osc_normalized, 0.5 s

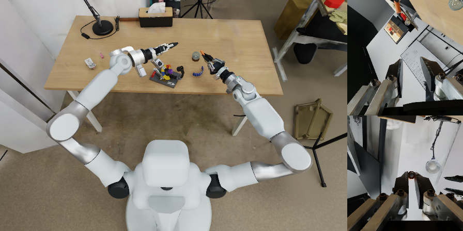R 617 -186 171, 78 62 8, -61 78 -16, 11. L 623 -30 233, 56 -82 -9, 53 44 -73, 26. Camera -131 -18 877, 48 -1 -88, 0 -100 1

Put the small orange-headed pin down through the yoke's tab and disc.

[0.068, 0.359, 0.196, 0.016, -0.227, 0.279, 1.00, 0.036, -0.081, 0.054, 0.037, -0.140, -0.038, 0.50]
